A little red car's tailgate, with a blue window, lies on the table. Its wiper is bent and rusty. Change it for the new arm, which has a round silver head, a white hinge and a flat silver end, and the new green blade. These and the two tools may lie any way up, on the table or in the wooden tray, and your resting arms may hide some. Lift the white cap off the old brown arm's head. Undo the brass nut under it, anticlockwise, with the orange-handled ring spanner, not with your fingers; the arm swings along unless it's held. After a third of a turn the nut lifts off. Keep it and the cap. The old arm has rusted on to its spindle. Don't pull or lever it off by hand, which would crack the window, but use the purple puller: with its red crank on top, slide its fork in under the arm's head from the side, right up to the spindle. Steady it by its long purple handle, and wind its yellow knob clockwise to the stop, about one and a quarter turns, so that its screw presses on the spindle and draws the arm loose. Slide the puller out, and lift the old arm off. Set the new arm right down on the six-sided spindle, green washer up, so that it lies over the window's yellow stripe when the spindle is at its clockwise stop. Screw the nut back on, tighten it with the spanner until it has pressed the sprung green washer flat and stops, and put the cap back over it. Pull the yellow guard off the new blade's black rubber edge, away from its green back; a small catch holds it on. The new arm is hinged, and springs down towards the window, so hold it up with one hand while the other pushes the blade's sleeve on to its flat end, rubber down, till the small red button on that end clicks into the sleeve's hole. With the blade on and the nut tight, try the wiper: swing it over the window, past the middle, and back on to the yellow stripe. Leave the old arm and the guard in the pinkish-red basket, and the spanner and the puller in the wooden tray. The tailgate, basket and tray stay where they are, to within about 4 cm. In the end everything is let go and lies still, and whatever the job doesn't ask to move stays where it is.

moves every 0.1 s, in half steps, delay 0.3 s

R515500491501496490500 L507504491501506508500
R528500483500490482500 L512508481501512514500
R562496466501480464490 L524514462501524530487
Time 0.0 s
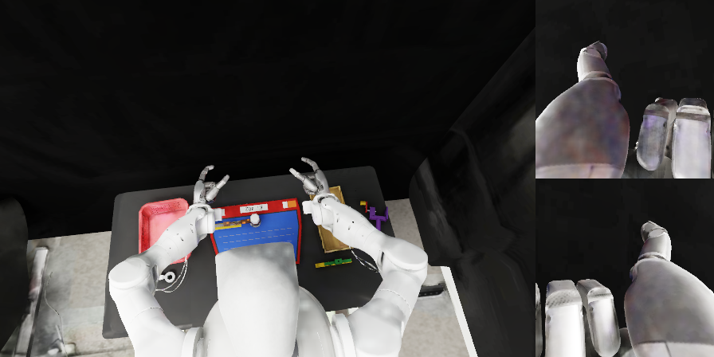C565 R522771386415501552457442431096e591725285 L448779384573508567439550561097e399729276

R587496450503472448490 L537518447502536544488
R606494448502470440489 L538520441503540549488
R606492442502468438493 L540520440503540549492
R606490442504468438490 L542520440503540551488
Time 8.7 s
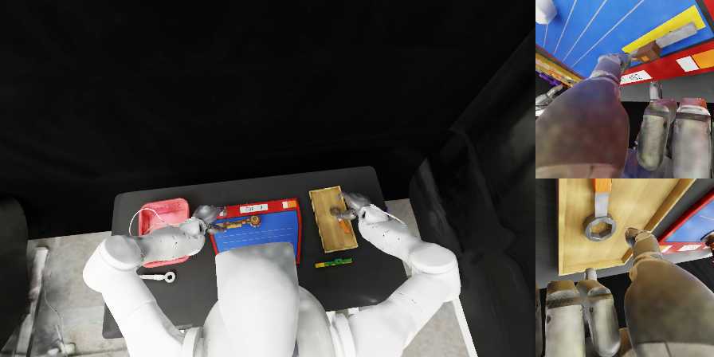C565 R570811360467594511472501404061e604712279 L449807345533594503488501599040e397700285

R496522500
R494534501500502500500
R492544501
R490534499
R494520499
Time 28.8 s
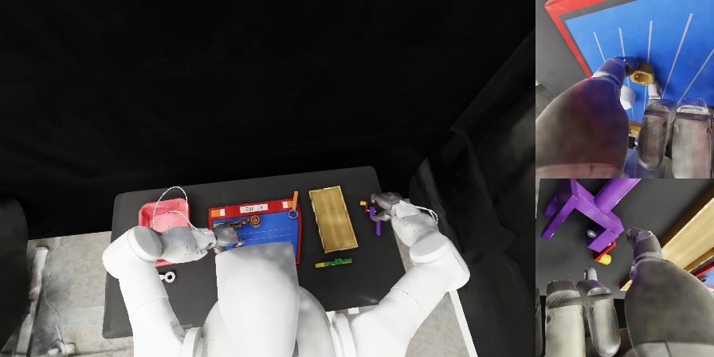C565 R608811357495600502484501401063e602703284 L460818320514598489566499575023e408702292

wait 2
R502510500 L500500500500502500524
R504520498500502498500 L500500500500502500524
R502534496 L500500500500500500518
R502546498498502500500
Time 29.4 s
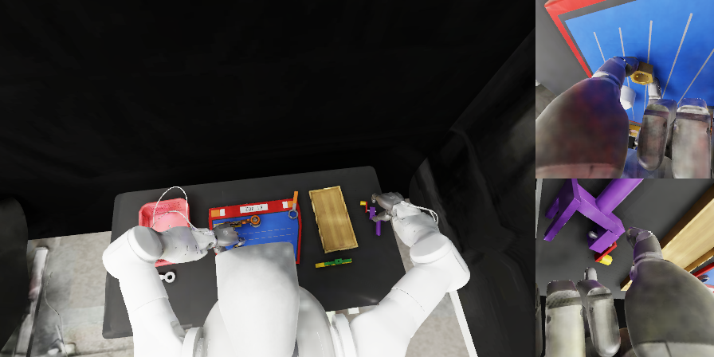C565 R608811357495600502484501401063e602703284 L460818320514598489567499575024e408702292

R498538496
R496524498
R498510500500500500460 L500492502
R498504500500500500460 L500486502
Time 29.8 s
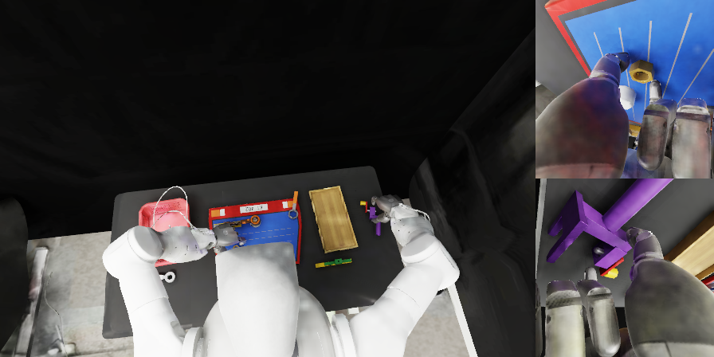C565 R609818356496600502482501402063e599709285 L460818320514598489567499574041e408702292

R500500502500500500460 L498472502
R498500500500500500460 L496462502
R498500500500500500460 L495470506
L498480504
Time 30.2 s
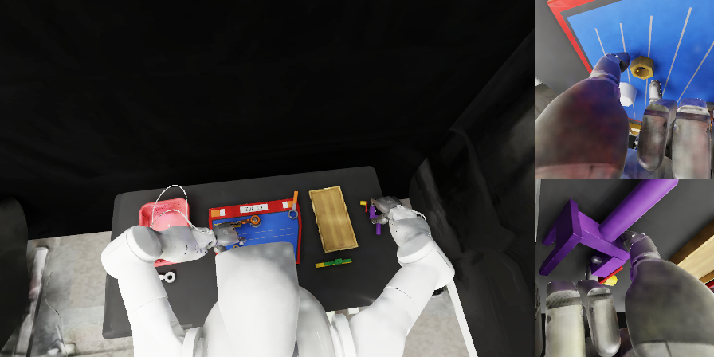C565 R609821356496600501482501402047e598712286 L460816320514598488567499574041e407700292

L498490502
L498496502
hold
hold
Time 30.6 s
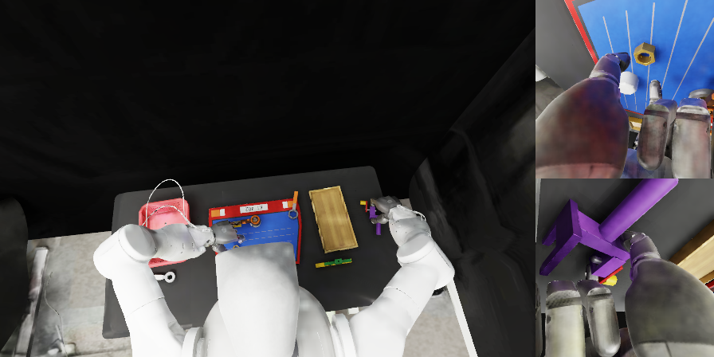C565 R609821356496600501482501402047e598712286 L460811321514598489567499574041e406695291

hold
R500492500 L502492502492494499500
R500482500 L504486502486486497500
R488462501502500504490 L509472507475472494500
R474448499503500506490 L511460511463462490500
R444444499507502515490 L513452513461458488500
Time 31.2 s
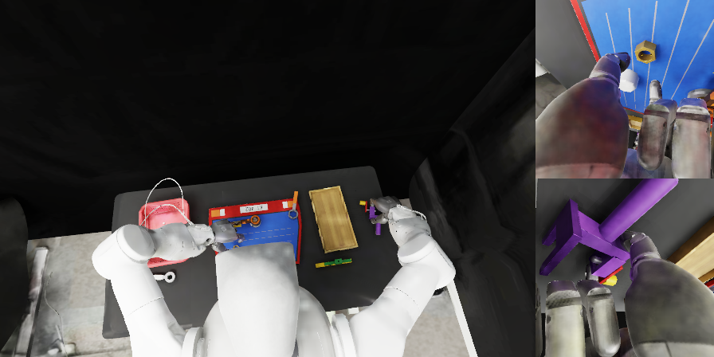C565 R608820356496600501483500402047e599710286 L460809321515598485564502577041e405694290

R414448496510502523490 L513452513459456488500
R402450497511500527490 L513452513457456488496
R396452494511500527490 L515452513457454490500
R394452494509502527490 L515452513457454490500
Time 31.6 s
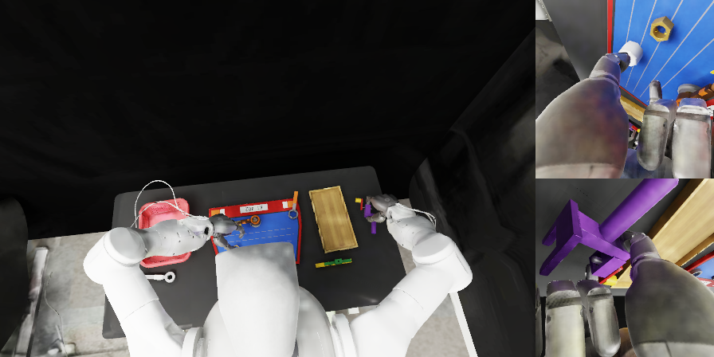C565 R598810355487599504482502402047e604701283 L463801323530589465540521589041e401692288

R396452494509502527490 L513452513457456488500
R396454494509500529490 L513452513459456488500
R396454494509500527490 L513452511459456490500
R394456492511500527490 L513454511457456490500
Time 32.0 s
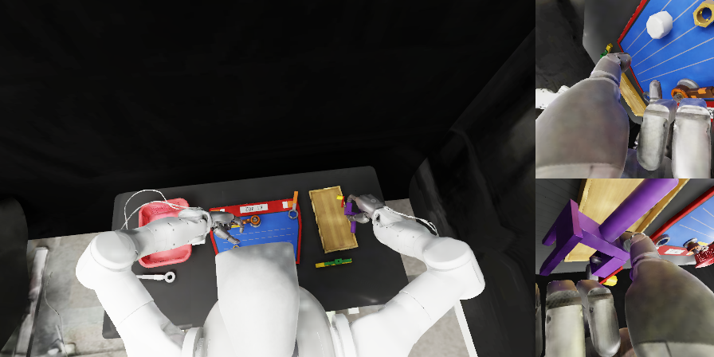C565 R575800353467594511481505402047e607696279 L466790326552571452512549586040e397691285

R396454494511502529490 L513454513457456488500
R394456492509502527490 L513452511457456488500
R392456492509500527490 L513452511457454490500
R392458492509500527490 L513454511459456490500
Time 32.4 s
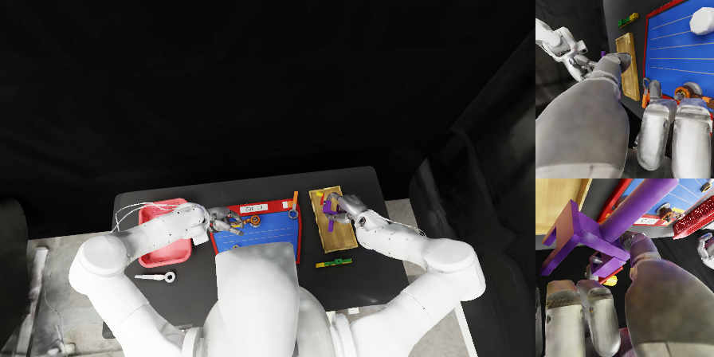C565 R552790352448583519480509403047e607696279 L469780329574550454491575566040e393689282

R390456491509500529490 L513454513461458490500
R392456492509500529490e481538514 L507468509473472493500
R393458490509500527490e479546514 L504482504484484496500
R393460488507500527490 L502492502492490497500
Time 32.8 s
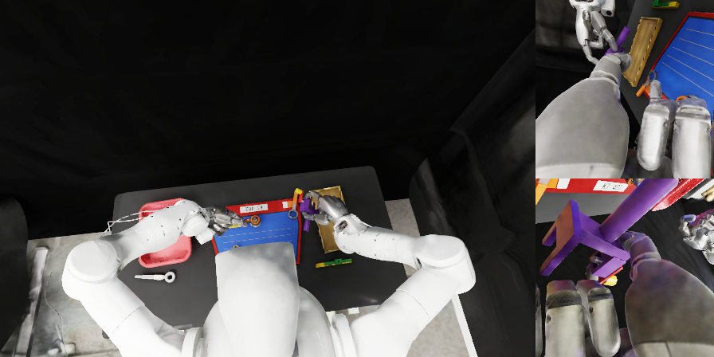C565 R528780350432569525477512403047e604699283 L472770331591530470481593533040e390687279

R393458490507500527490 Le509484507
R394458490509500527490 Le513480509
R397462488509500527490e467590491 L502496502
R431480489504500518490
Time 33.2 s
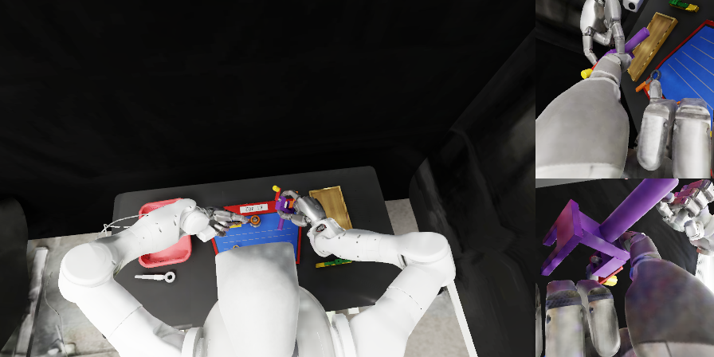C565 R505770349419551529474513404047e598708287 L473766332595524478480596520040e389686277

R457492490501500510490
R480492500
R496500500 Le508490505
Le508492505
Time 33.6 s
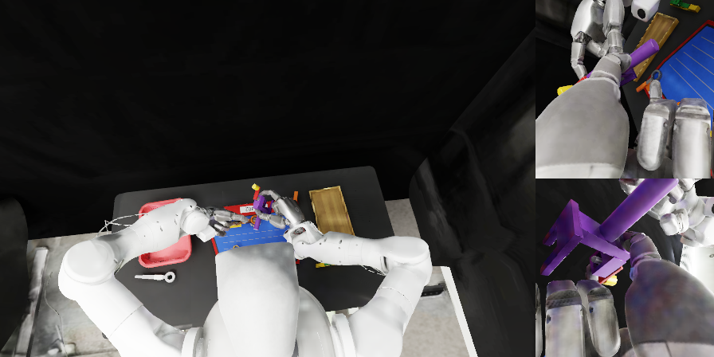C565 R486762347412535531472514405047e591720288 L473766332595524478481596520040e391684278

hold
hold
hold
hold
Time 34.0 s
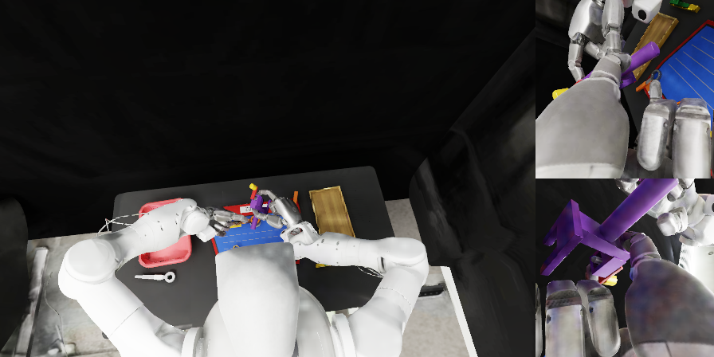C565 R485762347412534532471514405047e590722287 L473766332595524478481596520040e391683279

hold
hold
hold
L510502497500502502500
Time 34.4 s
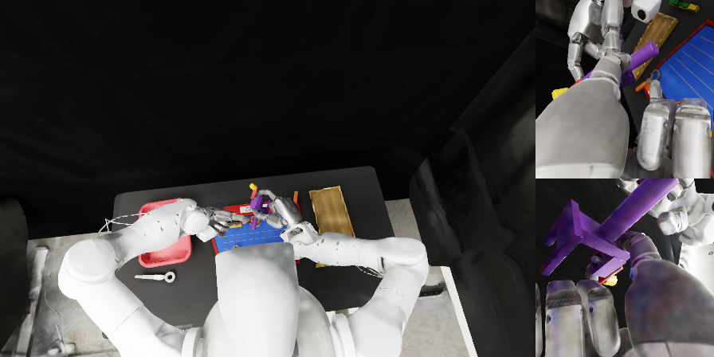C565 R485762347412534532471514405047e590722287 L473766332595524478480596520040e392683279

L518504496
L531506491500504500500
L541510488500504500500
L533508491
L519506494
L508504497500500500462
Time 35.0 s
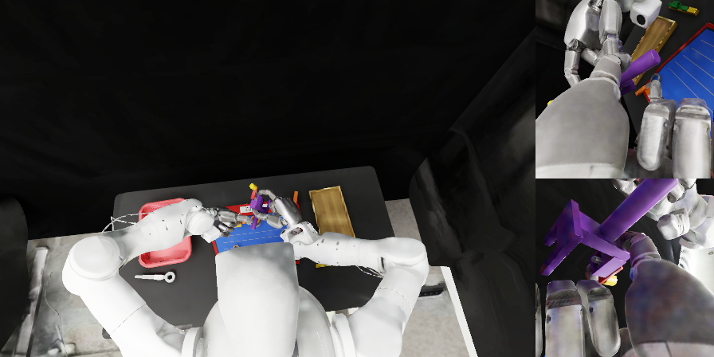C565 R485762347412534532471514405047e590722287 L478767331594524476480596521040e394683281

L504502498500500500462e509490507
L502500500500500500488e510490505
L500500500500502500488
L500500500500502500488
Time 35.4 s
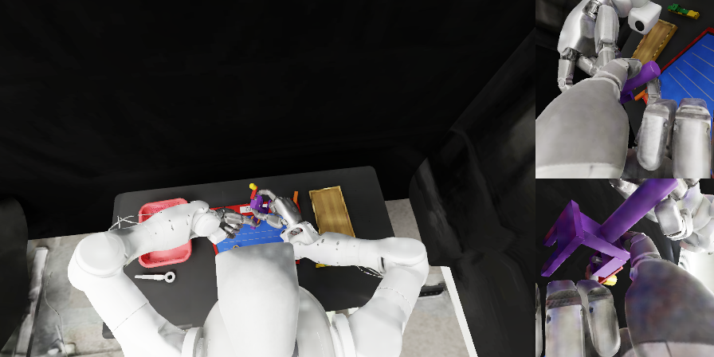C565 R485762347412534532471514405047e590722287 L482768330594524475480596521015e396684283

hold
hold
hold
R500500500500498500519
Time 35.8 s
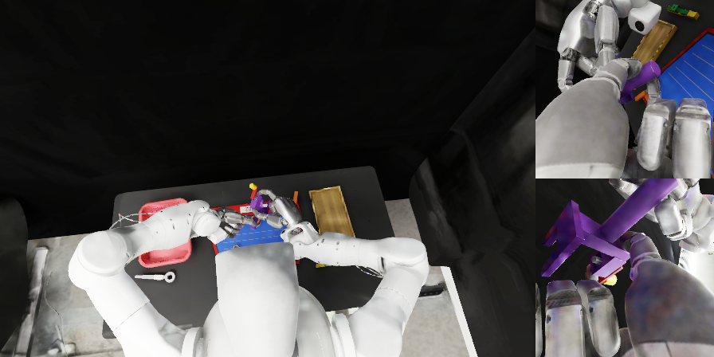C565 R485762347412534532471514405047e590722287 L482768330594524475480596521015e397683283

R500500500500500500519
R500500500500500500517
hold
hold
hold
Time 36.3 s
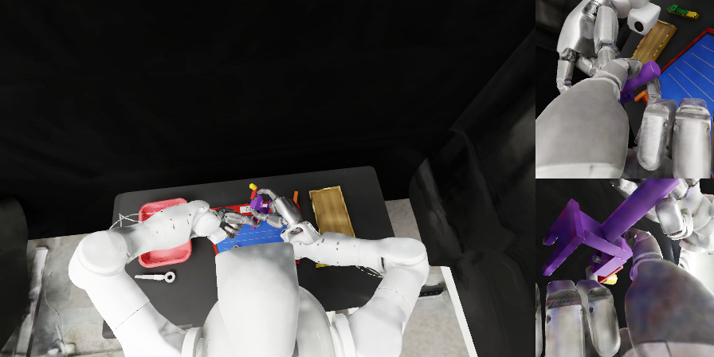C565 R485762347412534532471514405059e590722287 L482768330594525475480596521015e397683283

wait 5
R508496497
R519492494
R531494493501496494500 L494510495502500504490
R537496492501492488500e540494464 L489518493501502508490
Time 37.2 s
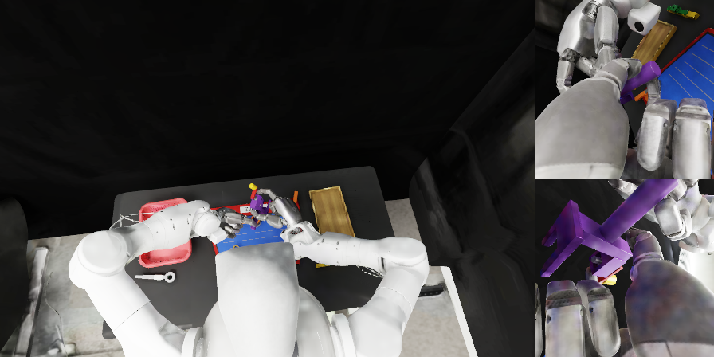C565 R485762347411534531472514405061e591722287 L482768330594525475480596521015e397683283

R522512502503480472494e528490479 L471546483504508522490
R505536511500472456494 L456574476507514535490
R492534519503468452492 L451586469506516539490
R488538523505464450494 L447594467508516541490
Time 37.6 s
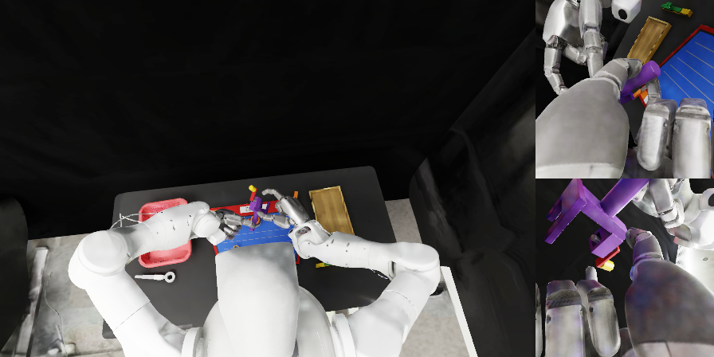C565 R490760346412537529476516404061e596721283 L481770329593527474478595521015e397683283

R486538521505464450493 L449594467508516541490
R484536521503464448495 L453592469506516539490
R484536521503464448495 L470580483503510526490
R482536522505464450500 L487568493503506514490
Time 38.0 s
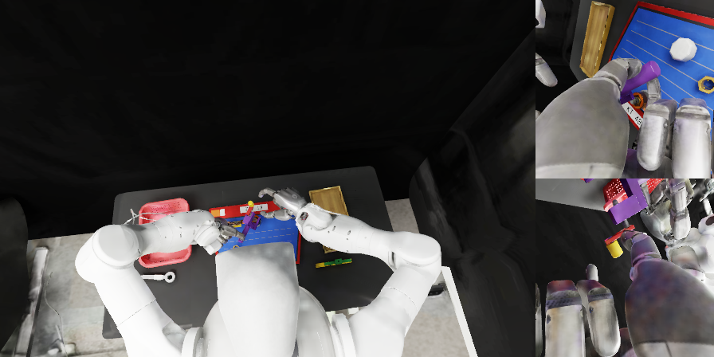C565 R490769349426567509507520402050e595714288 L470788323577554467454584531015e402682287

R482536520505464452500 L498546498501502506490
R482534518503466452500 L504528500e521516512
R487524513501476466500 L502512502e515504508
R489514507502484480500
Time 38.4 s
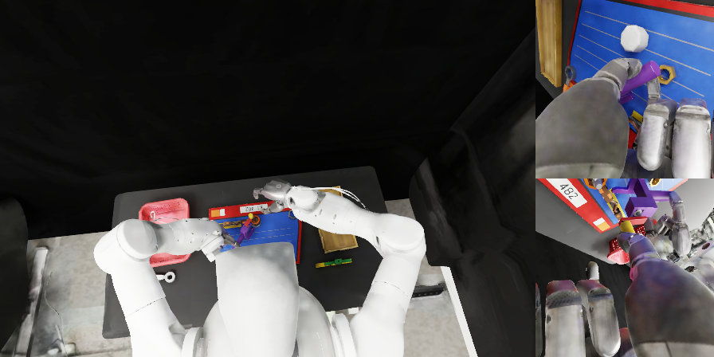C565 R488778353458591495540513409042e584708298 L463805319561570463441571538015e409688292

R496508504501492490500
hold
hold
hold
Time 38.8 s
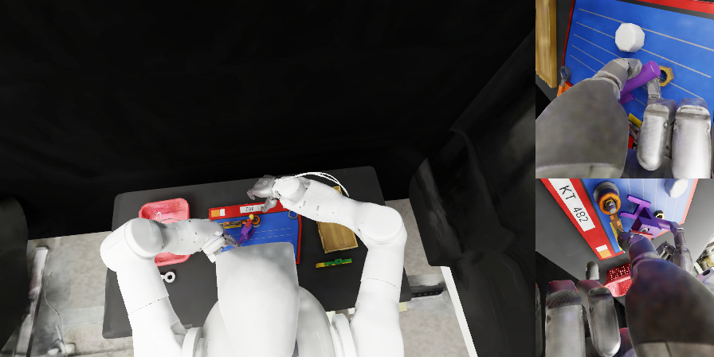C565 R485784356485598490558501419042e571704305 L463809319561570463440571538015e412690294

L500502502
L502504502
L502506502498500502490
L502506504
L502506504
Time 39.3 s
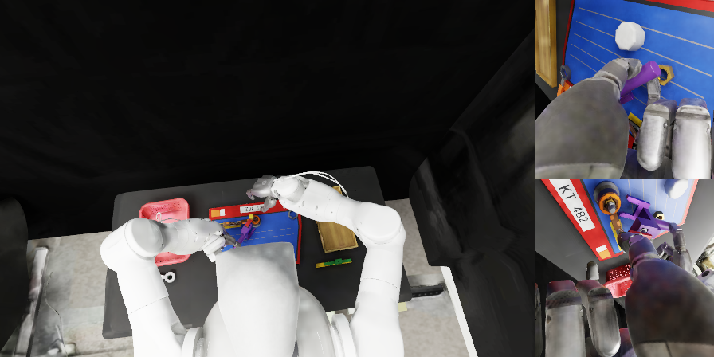C565 R485784356486599490559500419041e570704305 L463809320561570464440571538015e412690294

L500504502
L502502502
L504502504e514496505
L503502506e516496506
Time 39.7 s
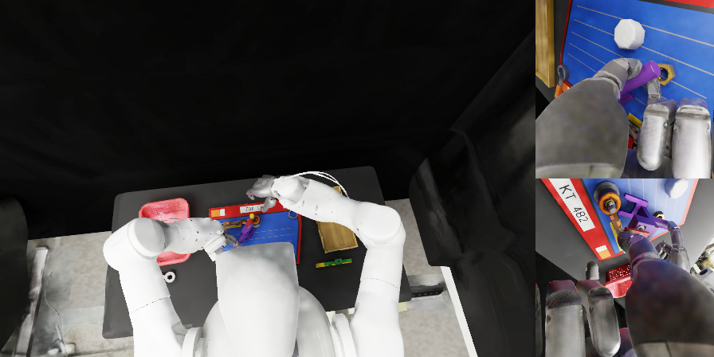C565 R485784356486599490559500419041e570704305 L463810320560571463440571537015e413691294

L503500508
L503500506
L504500504
L504500502
